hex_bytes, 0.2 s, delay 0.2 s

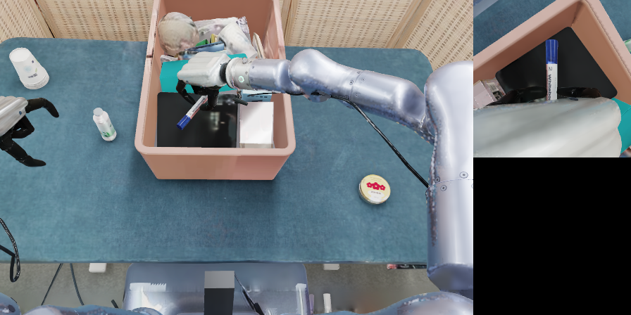R -48 642 475, -14 96 -23, -85 0 53, 12, tips 3 98 109, -11 115 139, -21 77 98, -34 85 78, -49 82 69. L -322 586 342, 44 89 10, 8 -15 98, 89, tips -11 74 138, -1 150 141, 12 80 93, 28 85 80, 45 83 72. Camera 845, 5 88 47, 100 -6 0

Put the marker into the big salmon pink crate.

81285C8638177EB7A5FFF800800800800800800800800800800800800800800800800800800800800800002800800800800800800800800800800800800800800800
